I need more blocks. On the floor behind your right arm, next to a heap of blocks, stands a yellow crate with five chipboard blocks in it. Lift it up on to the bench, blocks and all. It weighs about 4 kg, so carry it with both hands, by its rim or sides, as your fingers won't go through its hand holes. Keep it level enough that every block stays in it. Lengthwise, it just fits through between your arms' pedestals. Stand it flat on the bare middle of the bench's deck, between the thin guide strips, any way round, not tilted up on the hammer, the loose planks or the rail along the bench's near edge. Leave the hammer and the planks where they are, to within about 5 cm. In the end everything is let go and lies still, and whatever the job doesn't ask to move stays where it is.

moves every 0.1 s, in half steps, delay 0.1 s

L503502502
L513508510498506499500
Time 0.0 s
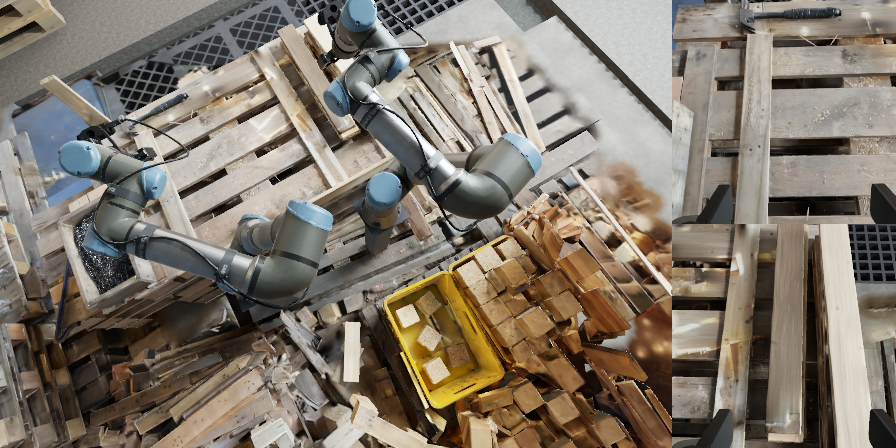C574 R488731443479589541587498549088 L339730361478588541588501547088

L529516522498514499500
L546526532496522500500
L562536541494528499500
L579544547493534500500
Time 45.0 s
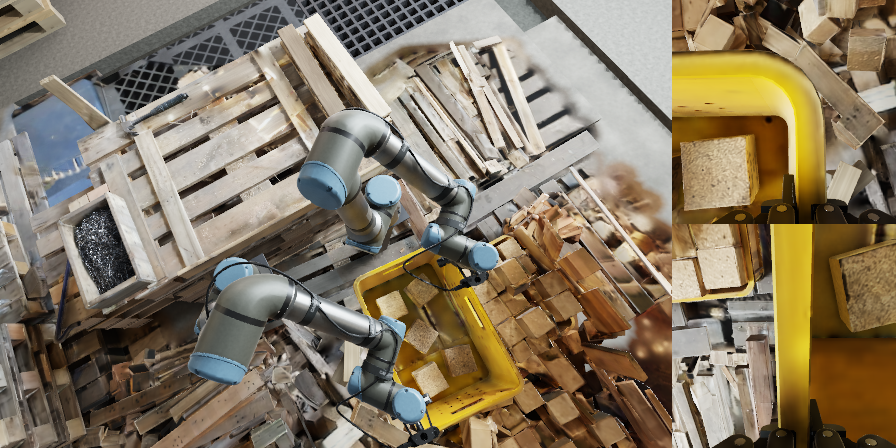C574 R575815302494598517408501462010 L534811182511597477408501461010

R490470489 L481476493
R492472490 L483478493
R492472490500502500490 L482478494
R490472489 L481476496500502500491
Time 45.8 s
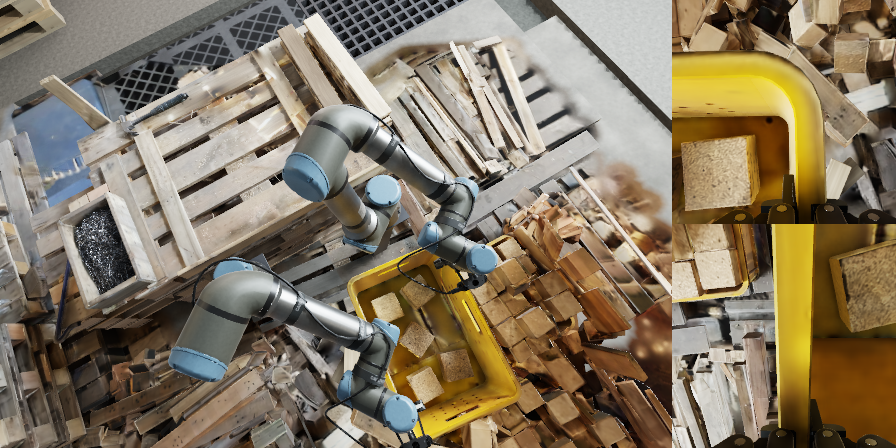C574 R571806300494598517407501463010 L528803180511597477407502463010

R490470489 L480476495
R492474490 L481480496
R491472492 L483476497
R488472493 L480476498
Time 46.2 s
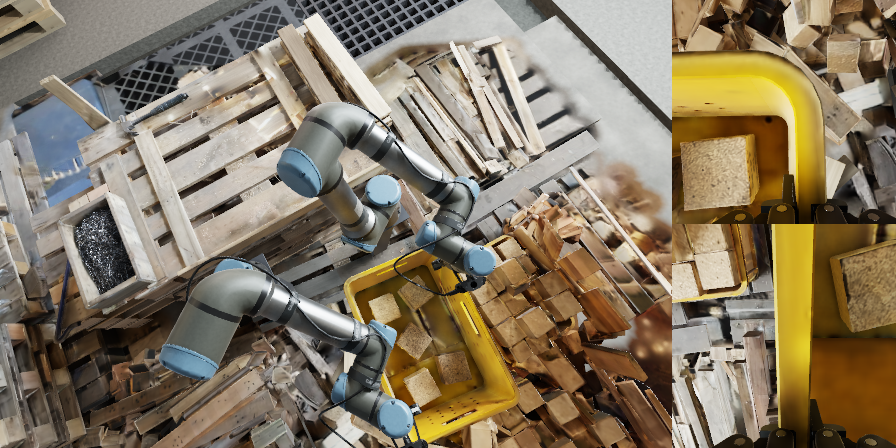C574 R569801298495598518407502464010 L524798179511597477407502464010

R488470493 L479476497500502500491
R488472493500502500490 L478478498
R488470493 L479478499
R488470493 L478476498
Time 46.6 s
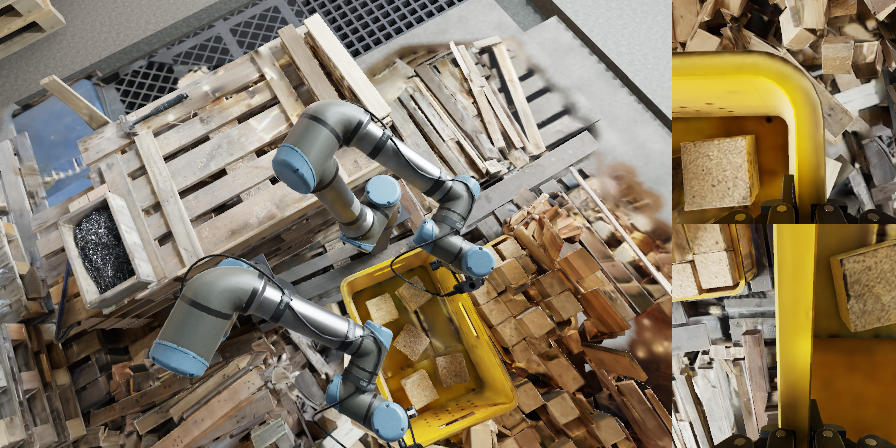C574 R566796297495598518407502464010 L521793178511597477407502464010

R489470491 L479476497502502501491
R491474492498502499490 L480480498
R488474493 L480480498
R488472493 L482478499
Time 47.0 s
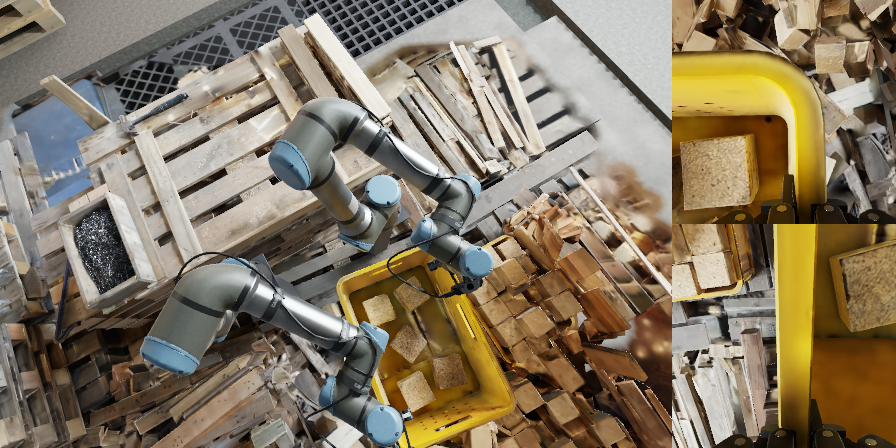C574 R564791296495598518406502465010 L517789178510597477406502465010

R488470493 L478476498
R488470493501502498490 L479476499500502500491
R488470493 L479476499
R487472495 L479478499
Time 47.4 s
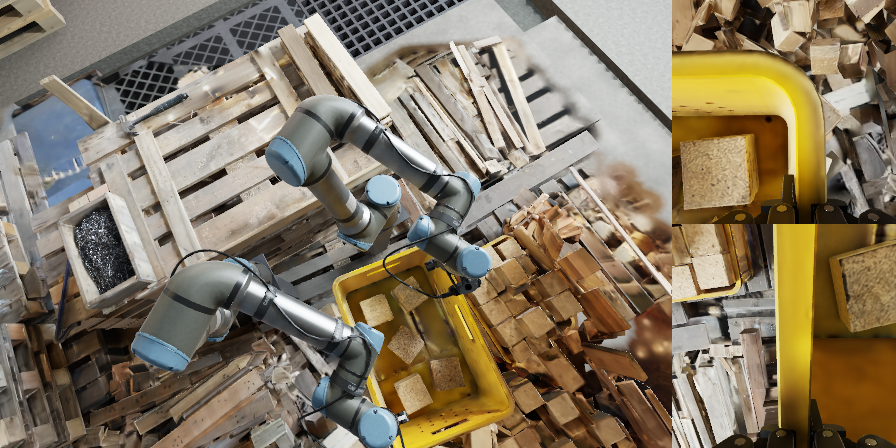C574 R561787295496598518406502466010 L514784177511597477406502466010

R487472495 L478478501
R490474494 L480480502502502501491
R490472494500502500490 L480478502
R489472496 L480480502
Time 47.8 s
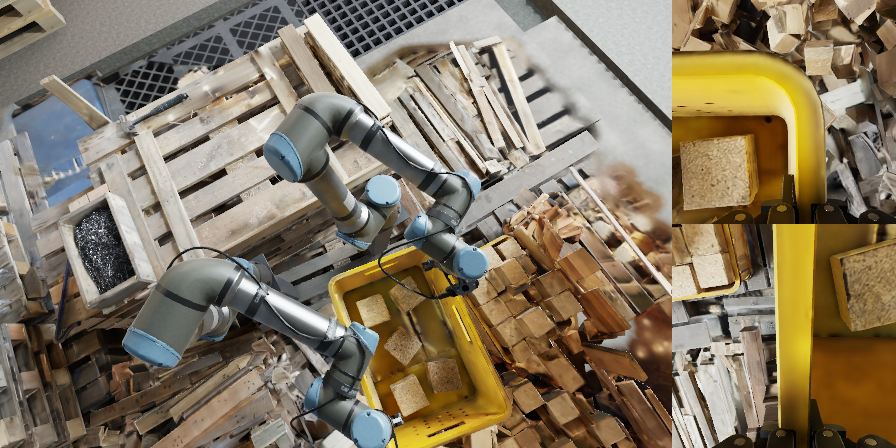C574 R559782295496598518406502467010 L510780177510597477406502467010

R487470495 L481476501
R487472495 L481476501501502498491
R487472495498502499490 L479476499
R485472494 L478476501
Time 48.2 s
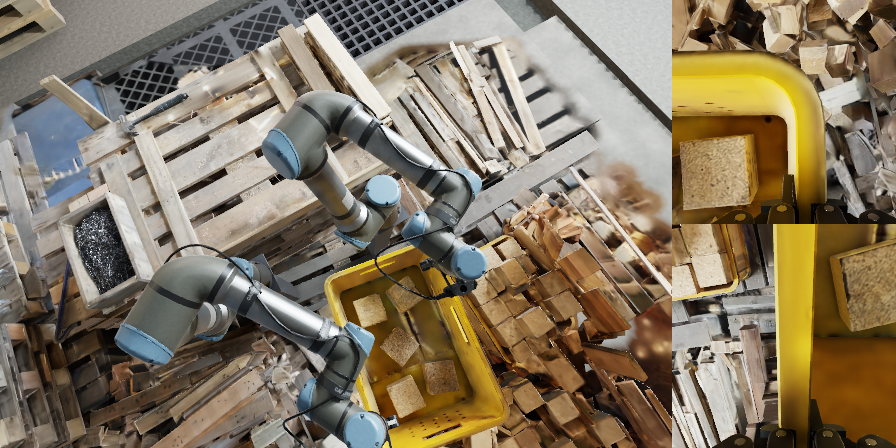C574 R556777294496598519405502468010 L507775177510597477405502468010

R484472495 L478478501
R487472495 L481480501
R489472496 L481478501502502501491
R489472496500502500490 L480478502
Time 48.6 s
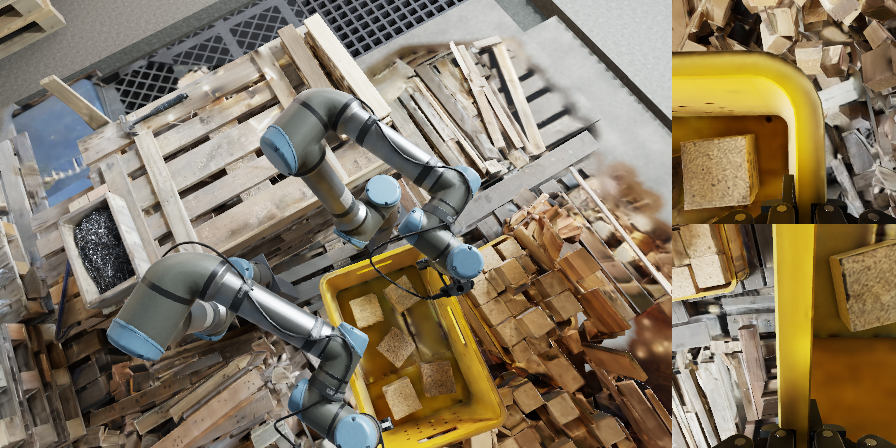C574 R553772294496598518405502469010 L502771177510597477405503468010

R487472495 L477476503
R486472496 L480476502
R486472496501502498490 L480476502500502500491
R486470496 L480476502
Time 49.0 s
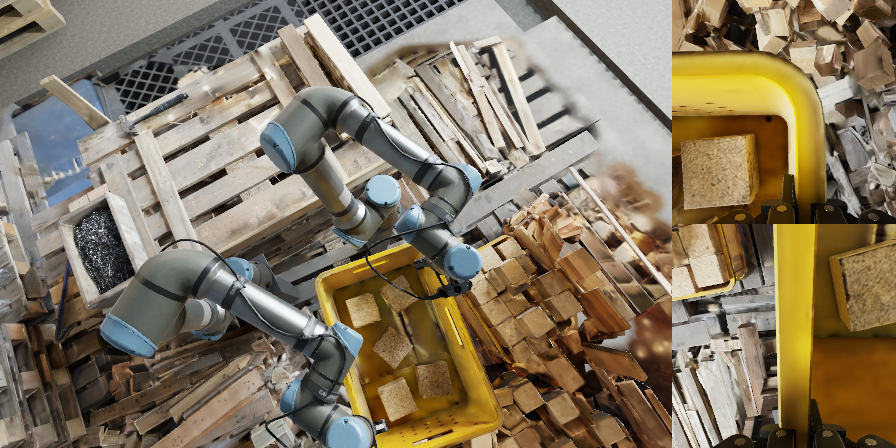C574 R551768293497598519405502470010 L499766177510597477405503469010

R486472496 L480476502
R488474497 L482480503
R488474497 L482478503
R486472496498502499490 L482478503502502501491
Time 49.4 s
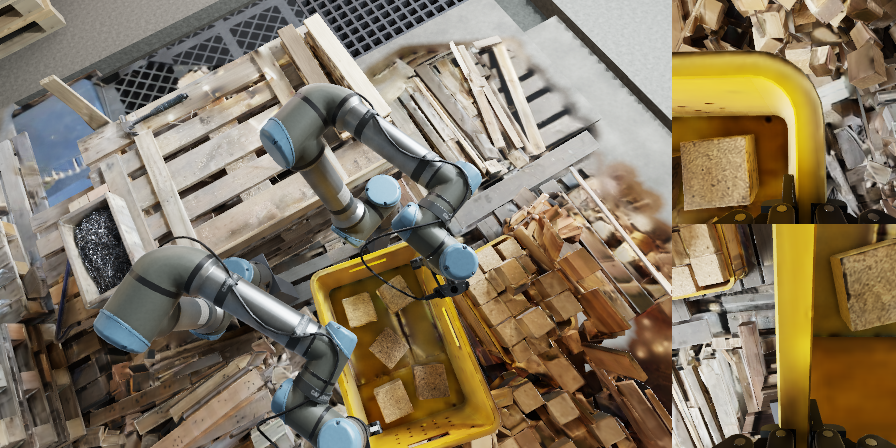C574 R548763293497598519405503470010 L495762177510597477405503470010

R486470496 L480476502
R486472496 L480476502
R486472496 L479476504
R486472496500502500490 L479476504501502498491
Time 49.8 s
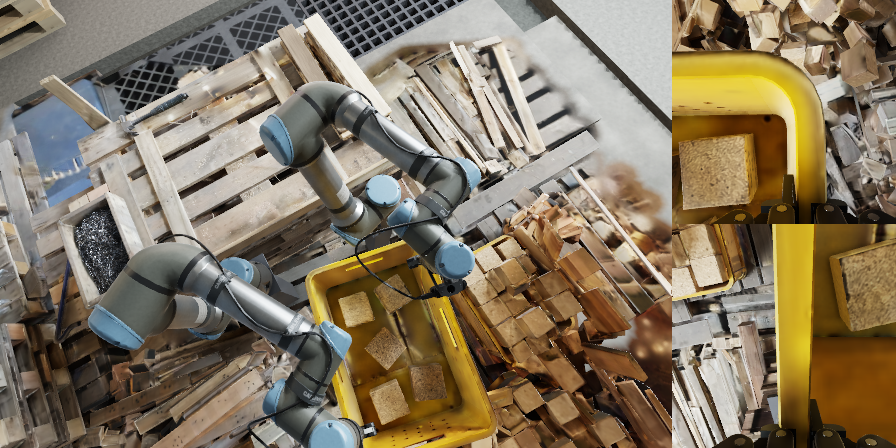C574 R545758293498598519404503471010 L491757178509597477404502471010

R485472498 L479476504
R486474496 L482480503
R485474498 L482480503
R486472496 L482478503
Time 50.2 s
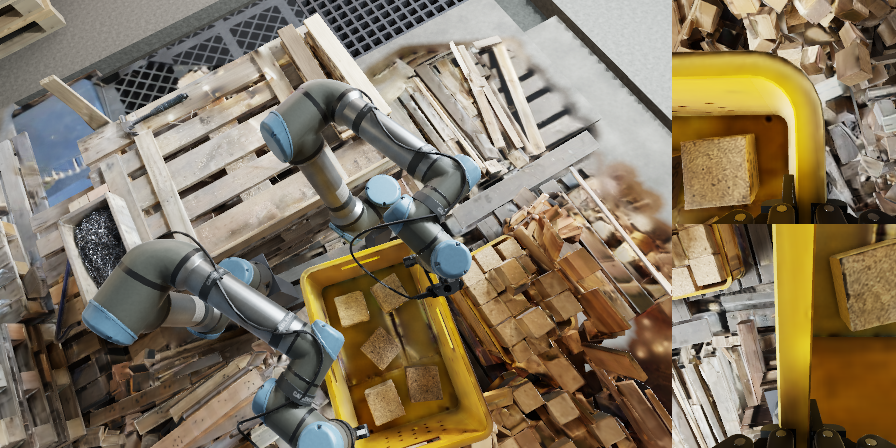C574 R543754293498598519404503472010 L487753178510597477404503472010

R485472498500502500490 L479476504502502501491
R485472498 L481476505
R485472498 L481476505
R485472498 L481476505
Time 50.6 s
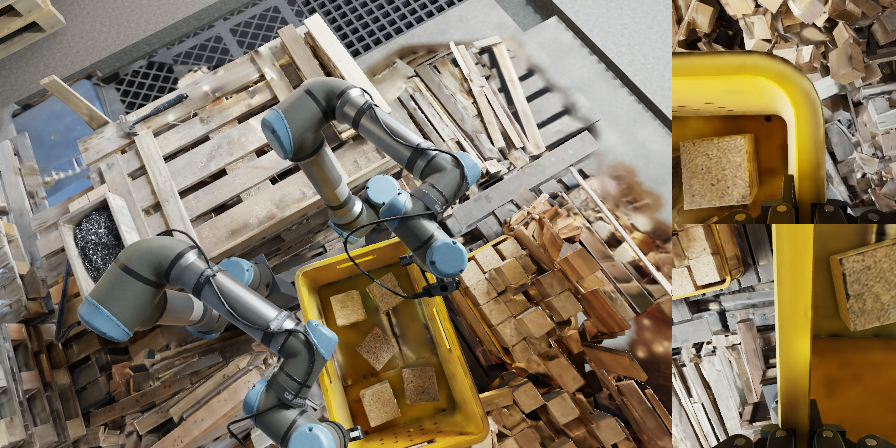C574 R540749293498598519404503473010 L483748179509597477404503473010

R485472498500502500490 L479476504500502500491
R485476498 L481480505
R485476498 L481480505
R484476500 L483478506
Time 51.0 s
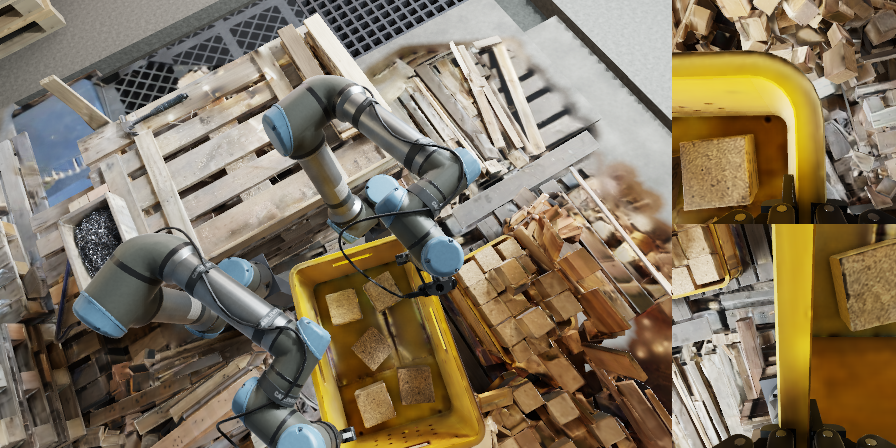C574 R537745293498598519403503474010 L480744179509597477403503474010

R484472500 L480476507
R484472500498502499490 L482476508
R484472500 L480478507501502498491
R484474500 L481478505
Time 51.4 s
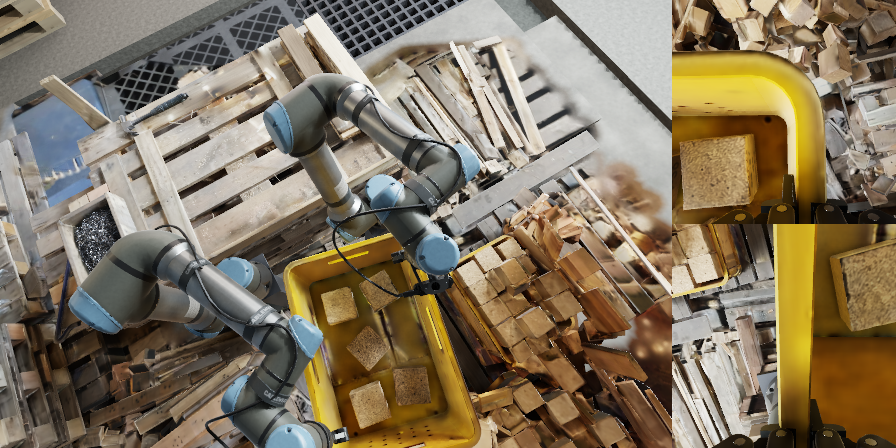C574 R534740293499598519403504475010 L476739180509597476403503475010

R484472500 L480478507
R484474500 L483480506
R486474501 L483480506
R486476501500502500490 L482480508
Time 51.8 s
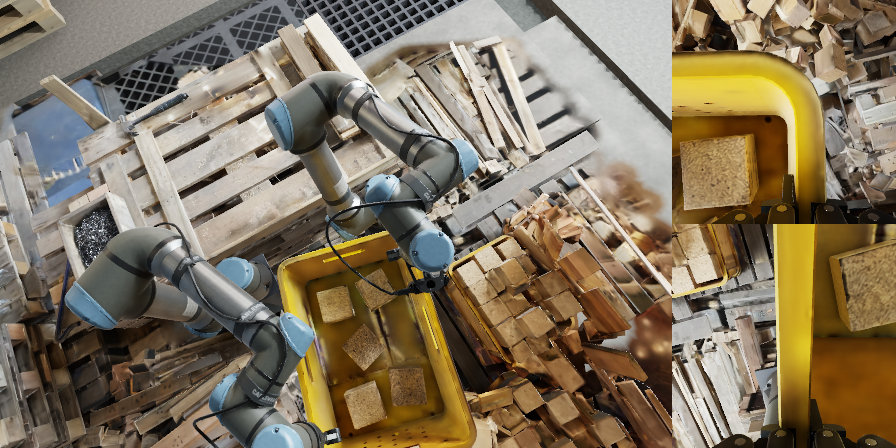C574 R531736294499598519403504475010 L472735181510597476403504475010

R483474502 L481476509502502501491
R483474502 L479476508
R483472502 L482476508
R483472502 L482478508
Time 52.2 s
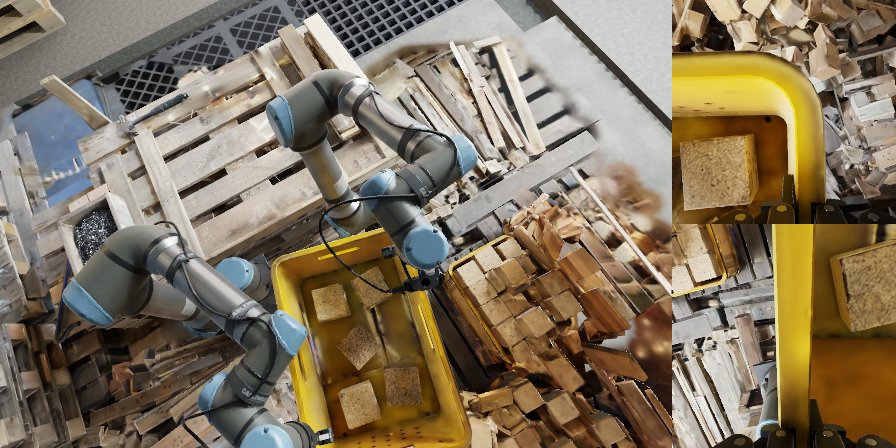C574 R528731295499598519403504476010 L468731182509597477403504477010

R482474503 L482478508
R483476502 L483480509
R485476503500502500490 L483480509
R484476504 L482480510
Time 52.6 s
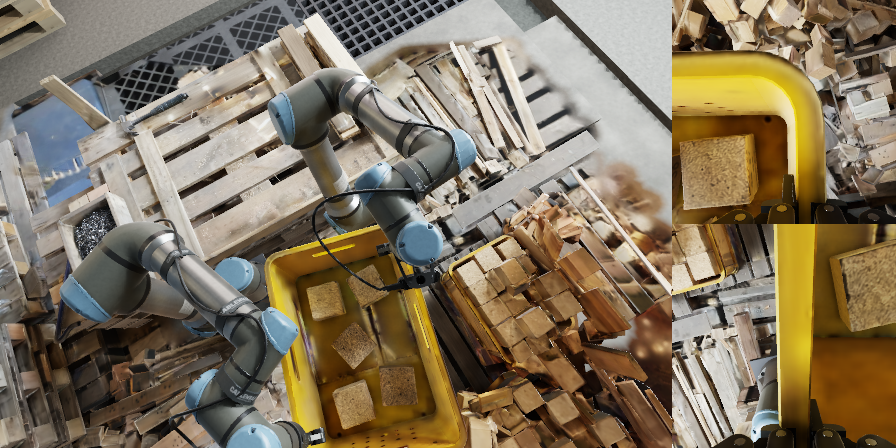C574 R525727295499598519403504476010 L464727183509597477403504477010

R481476505 L482478510503502499491
R481476505 L481478512
R481474505 L482478510
R483474506 L481478512
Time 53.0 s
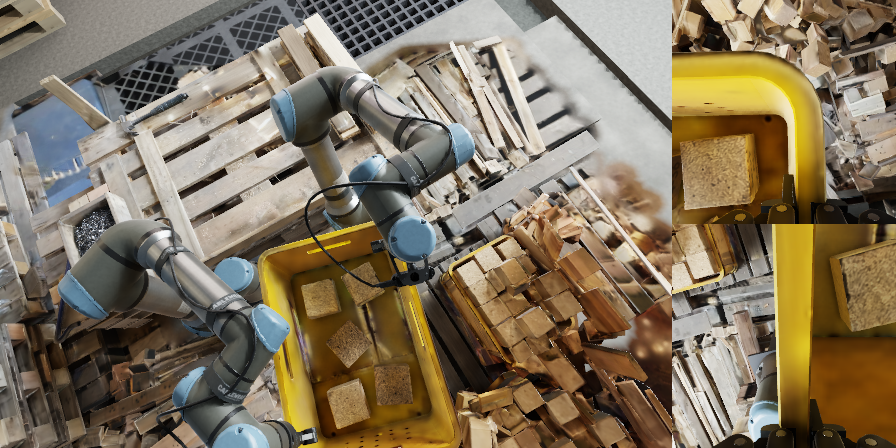C574 R522723297500598519403504477010 L461723185509597477403504478010

R481474505 L482478510
R483476506 L482478510
R482478508 L484480511
R481478509 L483480513
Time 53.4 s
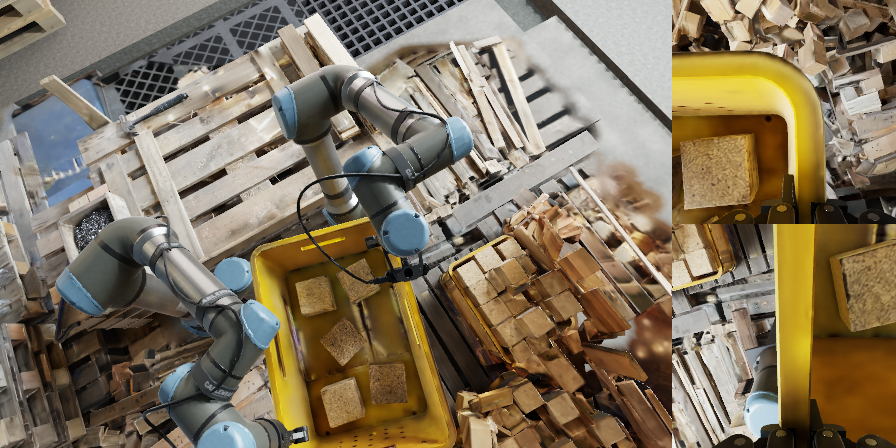C574 R519719298500598519403504477010 L457719187509597477403504478010

R478476510 L482480515
R478476510 L482478515
R481476509 L483480513
R481476509 L483480513
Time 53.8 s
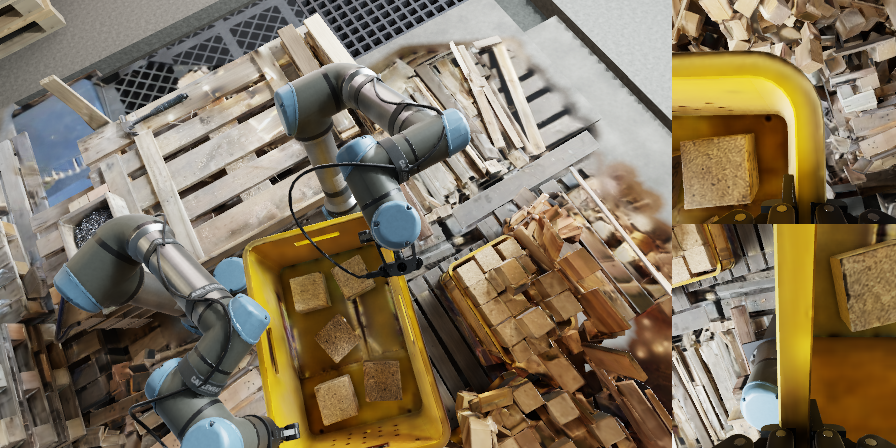C574 R515715301500598519403504477010 L454714189509597477403504478010

R479476508 L483480513
R481478509 L483480513
R480480511 L485482514
R479480513 L486484515
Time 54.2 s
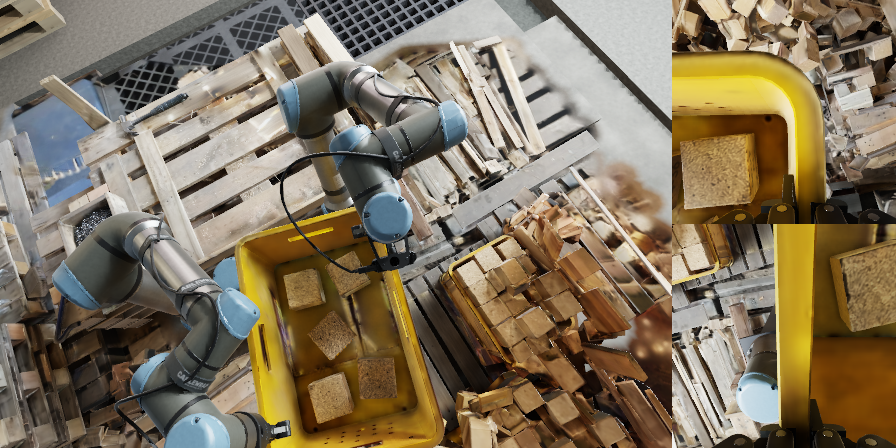C574 R512710303500598519403504477010 L450710191509597477403504478010

R476480514 L485484514
R479480513 L485482514
R479480513 L485482514500498500491
R479480513 L485482517
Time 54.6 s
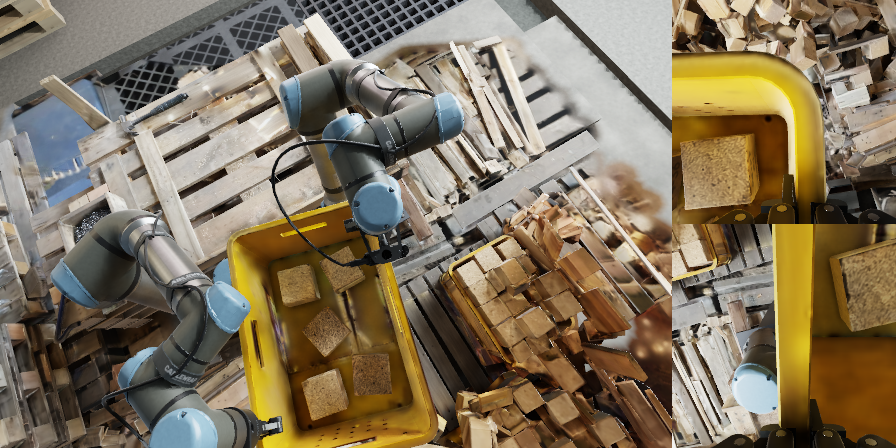C574 R508707306500598519403504477010 L447707194509597477403504478010

R477480515 L486484515
R479480513 L486484515
R477482515500498500490 L489486514502498501491
R477484515 L489488514
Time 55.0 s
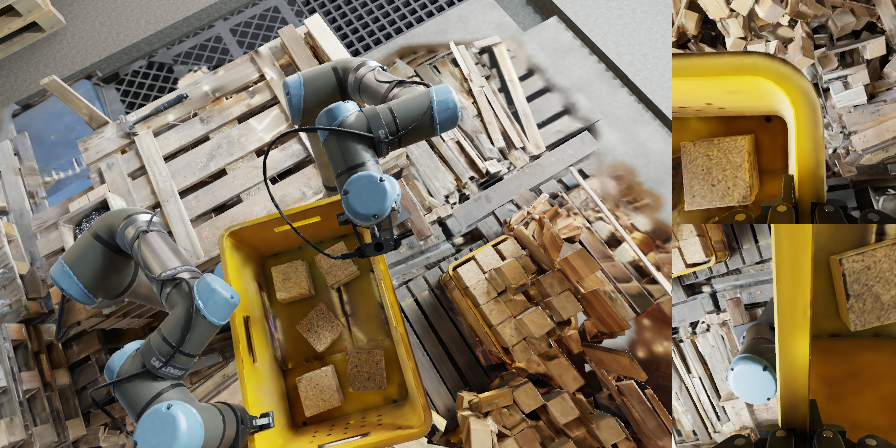C574 R504704308500598519403504477010 L444704196510597477403504477010

R476486516500496500490 L489488514502496501491
R476484516 L488488516
R475484518 L490488517
R475484518500498500490 L490488517500498500491
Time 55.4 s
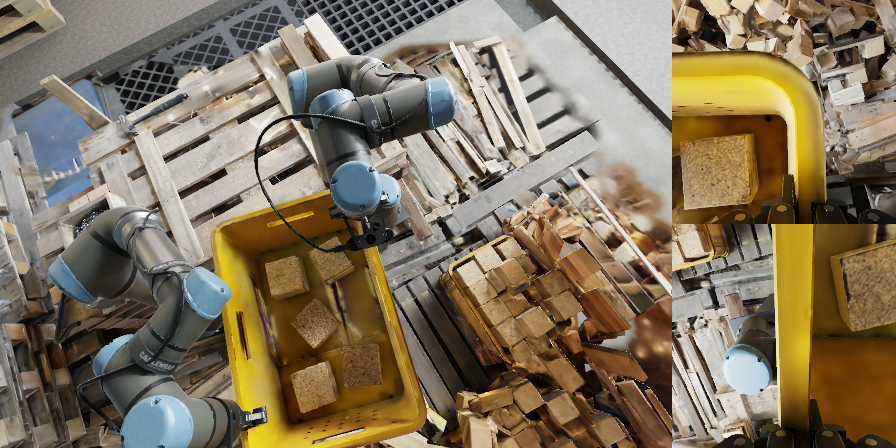C574 R500701312500598519403505475010 L441701199510597477403504475010

R475486515 L491488516
R476486514499496502490 L489488514500496500491
R476488516 L492492514
R475490518501496503490 L495494516503494499491
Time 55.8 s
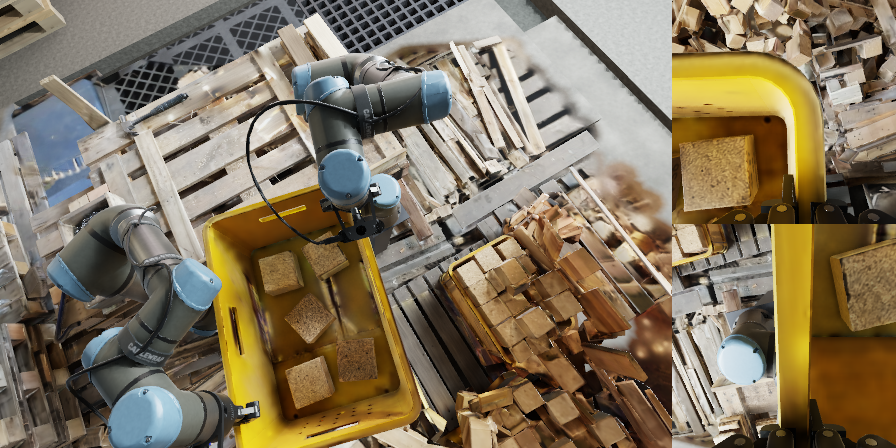C574 R496699315499598519404504474010 L438698201510597476404504474010

R474490520500496500490 L495494516
R474490520 L494492518502494501491
R475490518500496500490 L493492517
R474490520 L494494518
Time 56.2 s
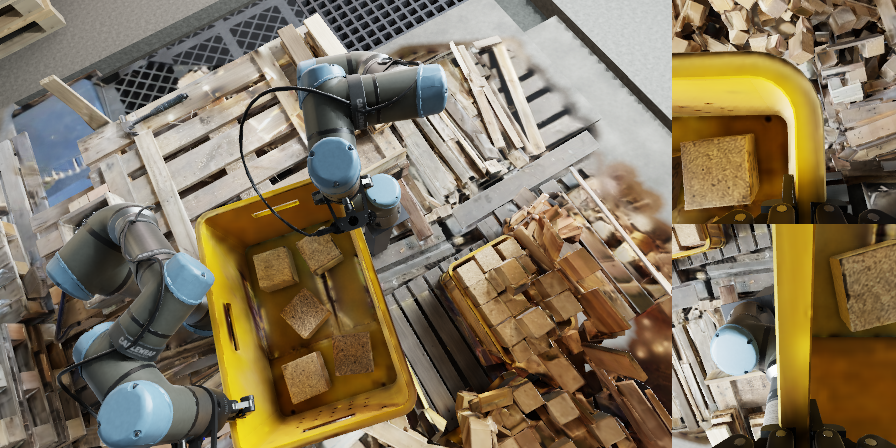C574 R491697320499598519404504472010 L437697204511597477404504472010

R475490518500496500490 L495494516503496499491
R475492518 L495494516
R485494510500496500490 L498496511
R485496510 L499498509500498500491
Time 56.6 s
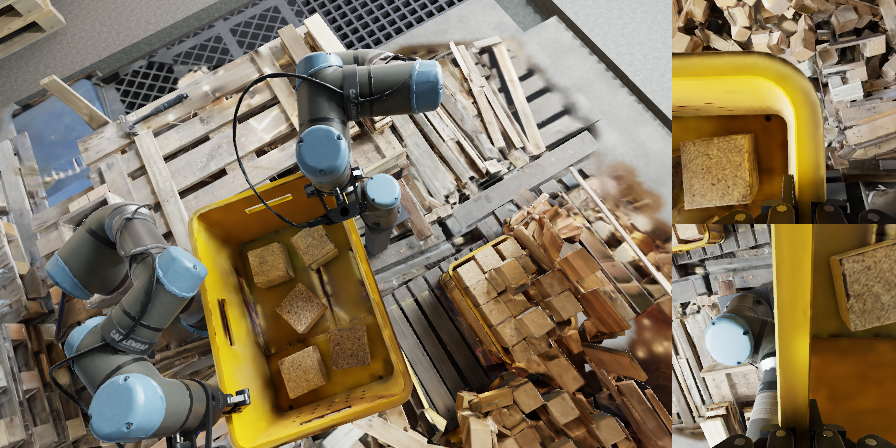C574 R488696323499598519405505470010 L435695206511597478405504470010

R487496511502496501490 L503500511500496500491
R483496513 L502500513
R486496512502496501490 L503502511502496501491
R485496510 L501500510
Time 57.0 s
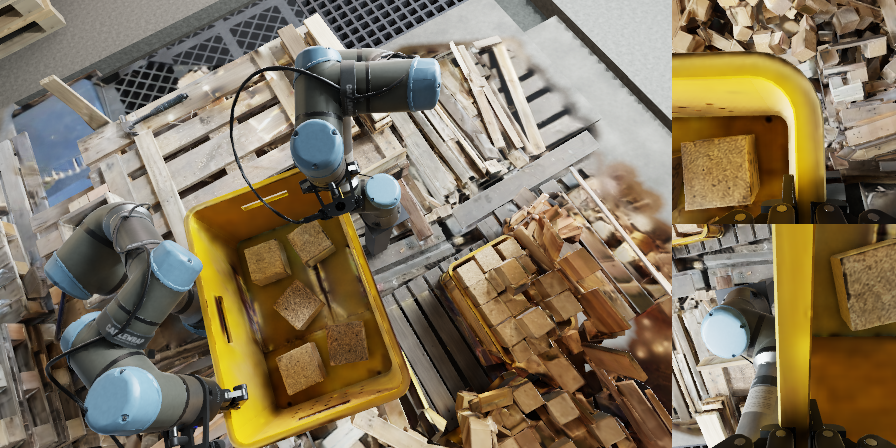C574 R485695325498598519405505468010 L435695208512597477405504469010

R487496511 L501500510502496501491
R488496509499498502490 L503500511
R489498507 L504500509
R489496507 L505500508
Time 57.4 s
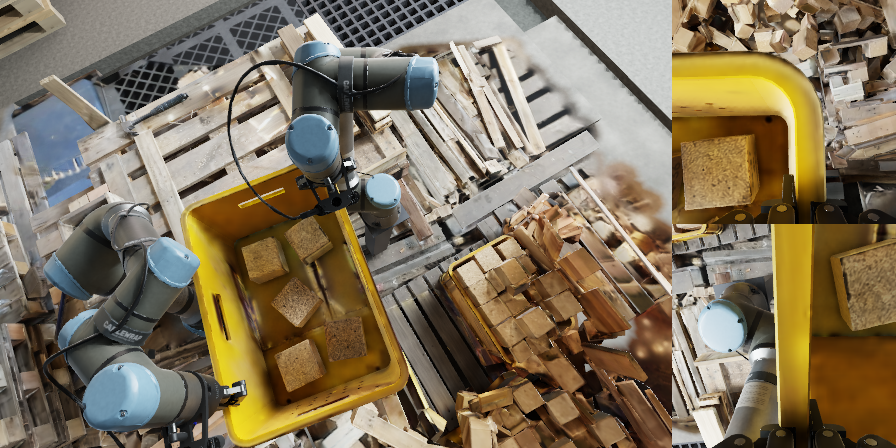C574 R484695327498598519406504467010 L434694210512597477406504467010

R490498506500498500490 L503502506502496501491
R491496504 L503502506
R491498504 L501502505
R494498503 L501502505
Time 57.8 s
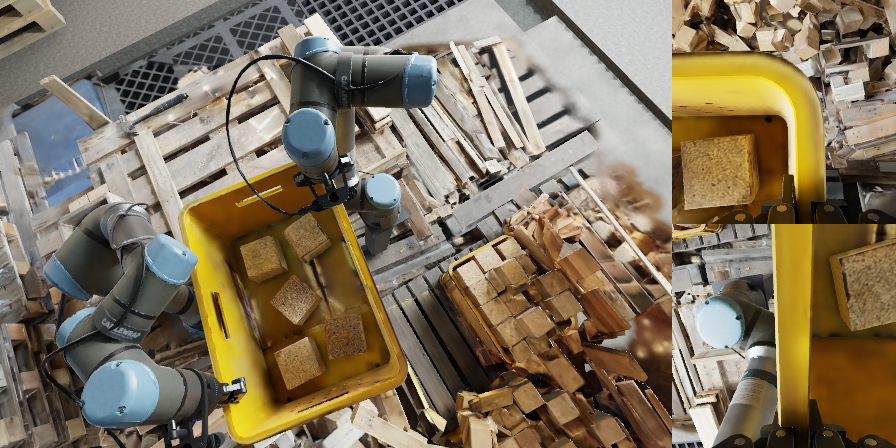C574 R482694329498598519406504466010 L434694211512597478406504466010

R494498503500498500490 L504502505
R494498503 L504502505
R494498503 L504502505
R495498501 L502502504
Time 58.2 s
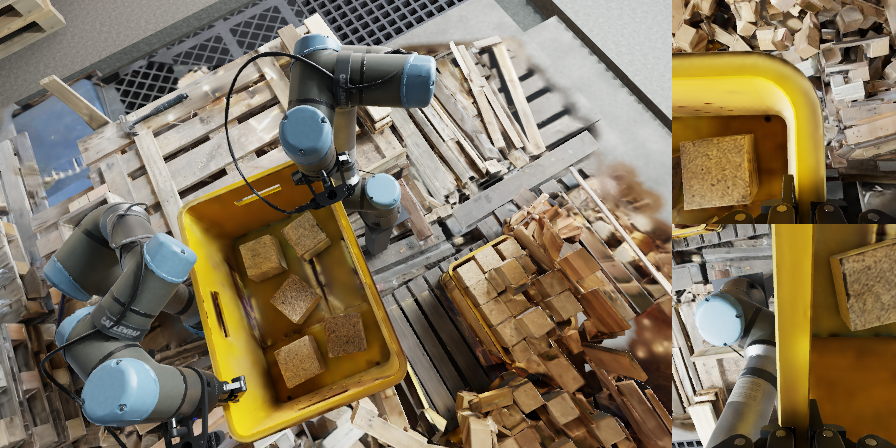C574 R481694330498598519406505466010 L434694211512597478406504466010

R495498501 L502502504
R495498501 L502502504502498501491
R494498503501498503490 L502502504
R495498501 L504502505
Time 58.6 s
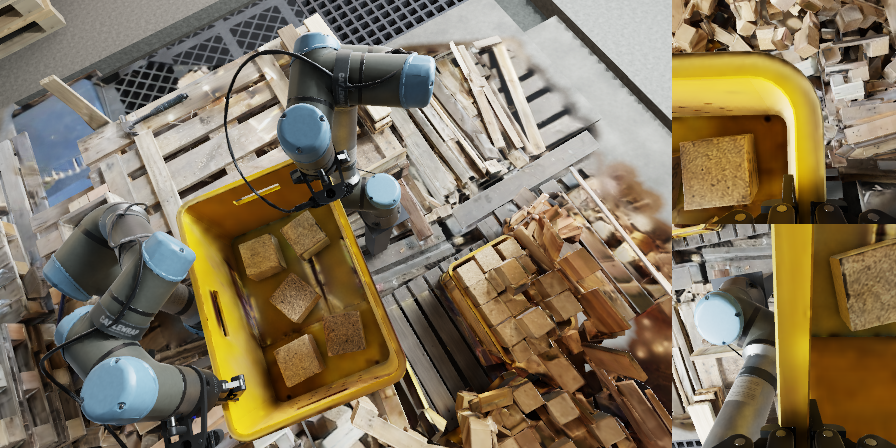C574 R481694330498598519406505466010 L434694212512597478406504465010

R494498503 L504502505
R495498501 L502500504
R493498500 L502500504500498500491
R493498500500498500490
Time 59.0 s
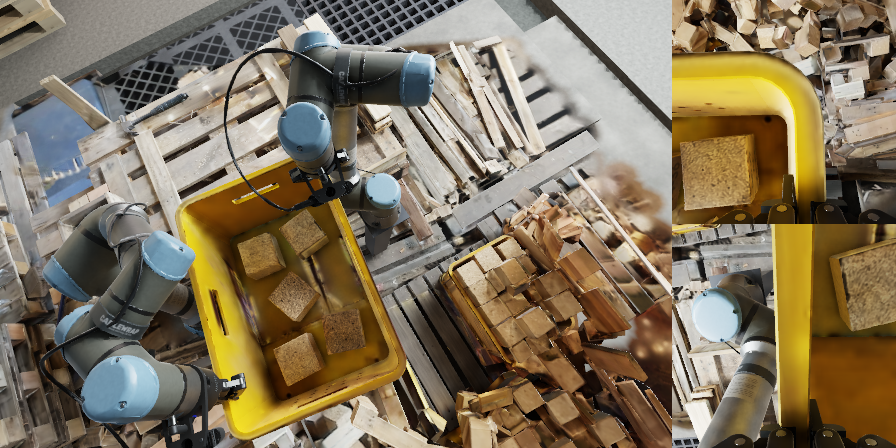C574 R480694331497598519406504465010 L434694212512597478406504465010

R496498500
R497498498 L504502500
hold
R498500496
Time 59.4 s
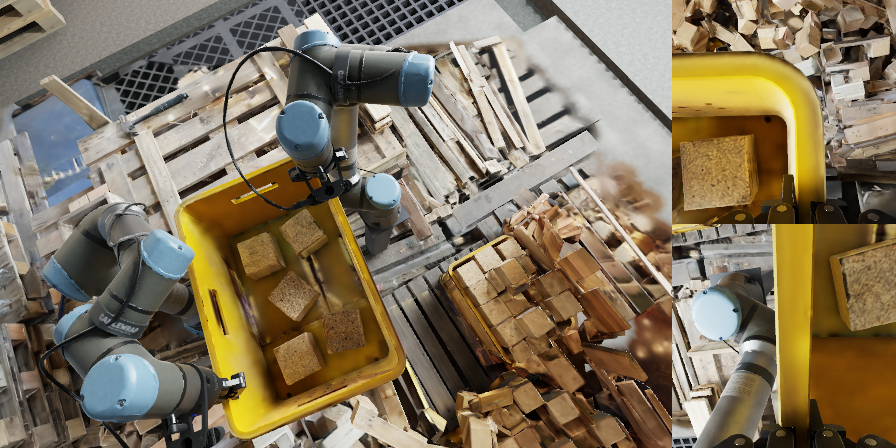C574 R480694332497598519407504464010 L434694212512597478407504464010

R498500496
R498500496
R498500496
R498500496
R498500496
R498500496
R498500496
R498500496
R498500496
R491498507500498500490 L502498508500498500491
R484496516500496500490 L504498514500496500491
R478494522500494500490 L504496521502494501491
R478494522499494502490 L502496520503494499491
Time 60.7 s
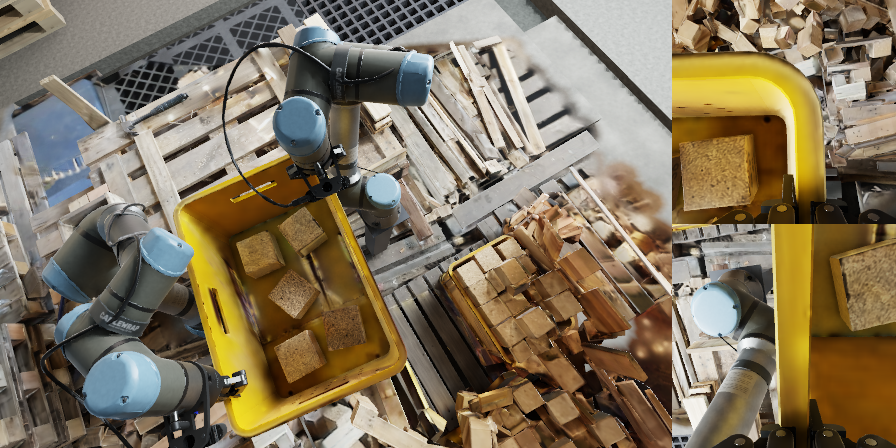C574 R477693334497598519407504462010 L435693214512597478407504463010

R480496523500494500490 L504494521503494499491
R479496525500494500490 L504496521500494500491
R477494524500494500490 L504494521500494500491
R478494522 L501494519500494500491
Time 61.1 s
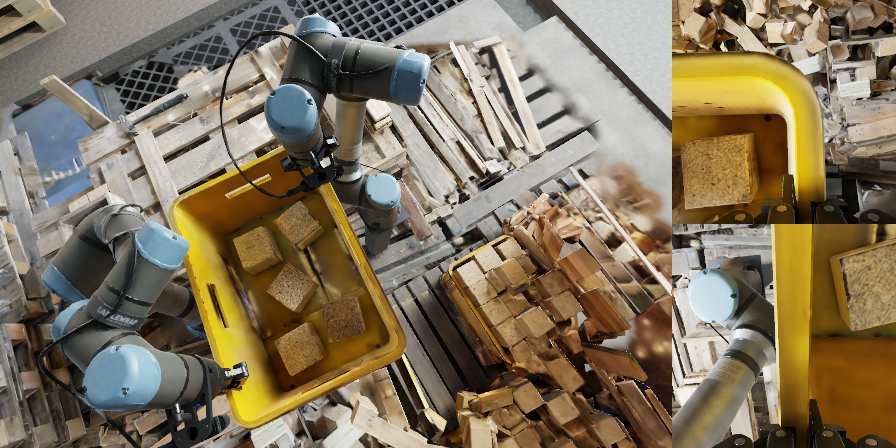C574 R474693339496598519409505459010 L436692218513597479409504459010

R481494521499494502490 L505496519500494500491
R481496524499494502490 L508496521500492500491
R480494526500492500490 L512494523500492500491
R480494526500494500490 L510496522500492500491
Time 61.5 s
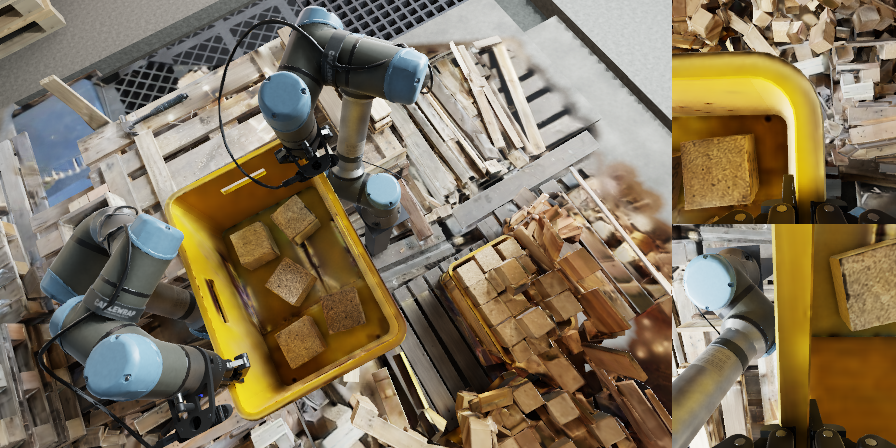C574 R471692344495598519411504456010 L437692221514597480411504455010

R482494527500494500490 L512494523500494500491
R481496524499494502490 L510494522500494500491
R480494526499492502490 L512494523500494500491
R481494524499492502490 L510494522500494500491
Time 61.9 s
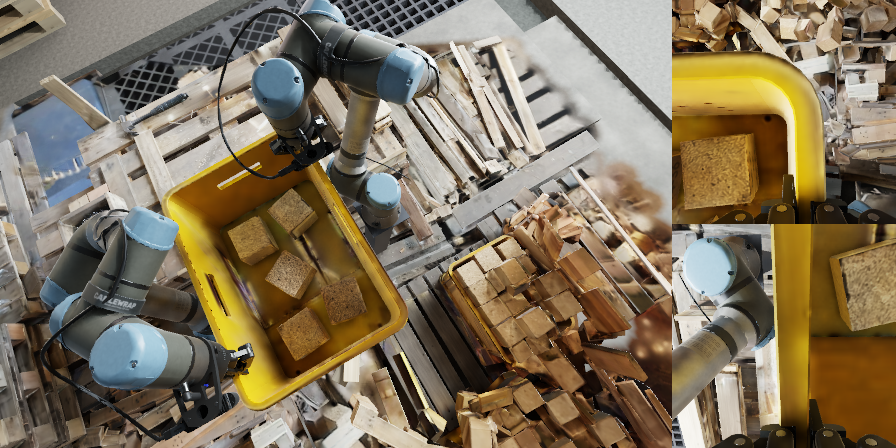C574 R468691348495598519412504452010 L439691224515597480412504452010

R483496525500494500490 L512496523500494500491
R485496526500494500490 L514496524500494500491
R487496527500494500490 L517498526500492500491
R485496529500492500490 L517498526500492500491
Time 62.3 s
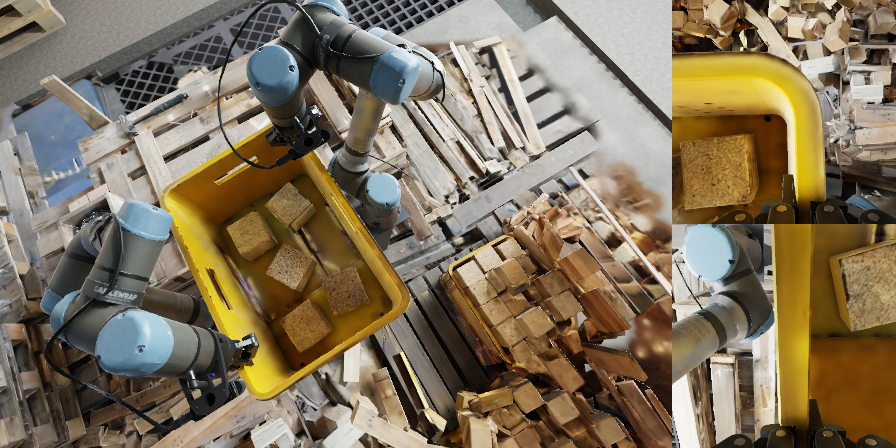C574 R466690354494598518414504449010 L442690228516597481414504449010

R484496528500492500490 L516496528500492500491
R484496528500492500490 L516496528500494500491
R484498528499494502490 L516496528500494500491
R486498524499494502490 L515496525500494500491
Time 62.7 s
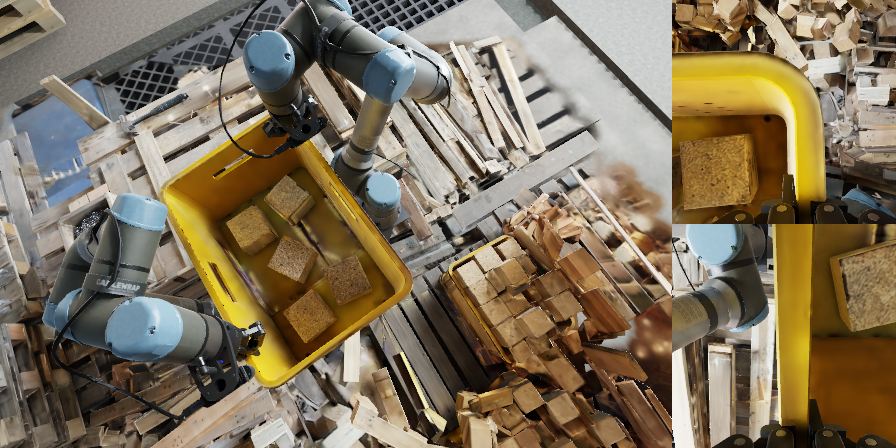C574 R464690360493598518417504444010 L446690234517597481417504445010

R489500523 L515498525500494500491
R493498524500494500490 L517498526500494500491
R494500526 L518500529
R494500526500494500490 L518500529502494501491
